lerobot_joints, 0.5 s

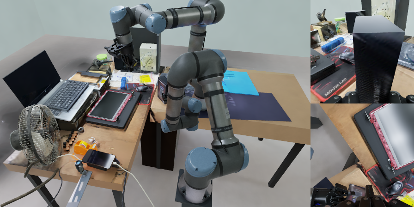R joints -47 -87 -89 -102 88 -17, 412 -112 335, -9 -12 -99, 87 -50 -1, 1. L joints -151 -135 -129 63 104 -1, 242 -270 77, 65 -68 -34, -74 -67 -7, 34. Camera 73 807 899, 17 -75 -64, -98 -22 0
{"right_j1.pos": -46.6, "right_j2.pos": -87.5, "right_j3.pos": -89.1, "right_j4.pos": -101.9, "right_j5.pos": 88.2, "right_j6.pos": -16.8, "right_grip.pos": 1, "left_j1.pos": -150.6, "left_j2.pos": -134.5, "left_j3.pos": -129.2, "left_j4.pos": 63.2, "left_j5.pos": 103.9, "left_j6.pos": -0.9, "left_grip.pos": 39}

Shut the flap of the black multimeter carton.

{"right_j1.pos": -46.6, "right_j2.pos": -87.5, "right_j3.pos": -89.1, "right_j4.pos": -101.9, "right_j5.pos": 88.2, "right_j6.pos": -16.8, "right_grip.pos": 0, "left_j1.pos": -150.6, "left_j2.pos": -136.3, "left_j3.pos": -128.9, "left_j4.pos": 64.6, "left_j5.pos": 103.9, "left_j6.pos": -0.9, "left_grip.pos": 17}
